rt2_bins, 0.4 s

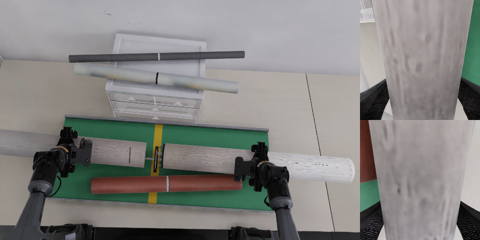R 250 -314 142, 41 -4 -91, 91 -4 41, 88. L 278 320 150, 44 4 -90, -90 6 -44, 88. Camera -15 0 1124, 39 -5 -92, 2 -100 6

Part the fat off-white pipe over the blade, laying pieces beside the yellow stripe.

0 130 131 130 137 124 133 133 127 121 128 119 130 121 134
